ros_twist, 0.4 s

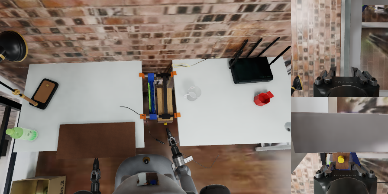R 328 -154 -90, 96 28 0, 0 -1 -100, 35. L 150 302 2, 100 -1 -1, -1 -1 -100, 40. Camera 168 5 1148, 31 -1 -95, -4 -100 0

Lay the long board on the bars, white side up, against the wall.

right_twist: {linear: {x: 0.000, y: 0.000, z: 0.000}, angular: {x: 0.00, y: 0.00, z: 0.00}}
right_gripper: {position: 0.034}
left_twist: {linear: {x: 0.046, y: 0.001, z: 0.003}, angular: {x: 0.00, y: 0.00, z: 0.00}}
left_gripper: {position: 0.040}
